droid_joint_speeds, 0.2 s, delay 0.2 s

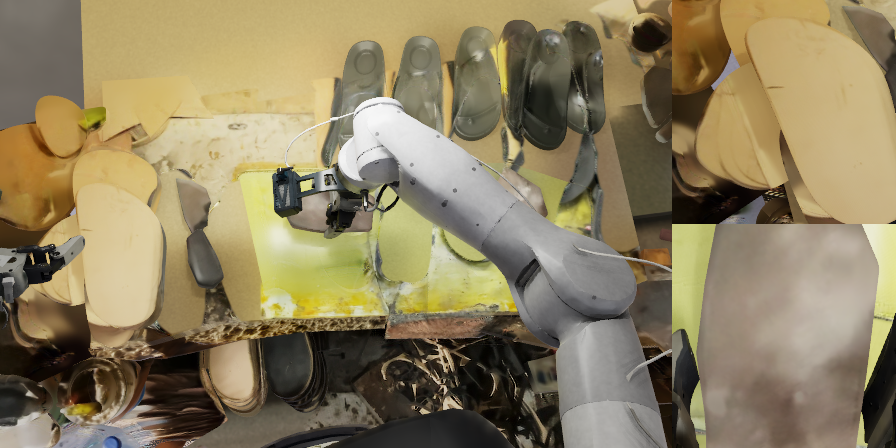R joints -20 -73 10 -57 -23 -47 67, 521 -40 31, 1 33 -94, 100 -5 0, 84. L joints 91 -50 -110 -125 36 -4 -73, 457 352 248, 78 -19 -59, -25 -97 -2, 126. Camera 127 2 957, 37 -5 -93, -14 -99 0

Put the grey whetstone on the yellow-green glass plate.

[-0.02, -0.12, -0.07, 0.15, -0.12, -0.04, -0.14, 0.66, 0.00, 0.00, 0.00, 0.00, 0.00, 0.00, 0.00, 0.00]
